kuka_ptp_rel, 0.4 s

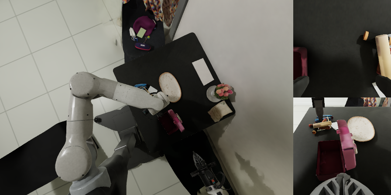R joints -52 -53 65 -80 14 16 84, 455 -98 206, 0 87 -50, 100 0 0, 0. L joints 6 -23 5 -107 14 -39 -74, 370 247 127, -2 -6 -100, -16 99 -5, 81. Camera 316 275 940, 4 6 -100, 91 -42 1

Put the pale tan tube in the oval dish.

L: PTP_REL {A1 -1.52, A2 7.23, A3 -0.55, A4 0.63, A5 0.60, A6 -8.09, A7 -0.37}
L: GRIP(82.4)
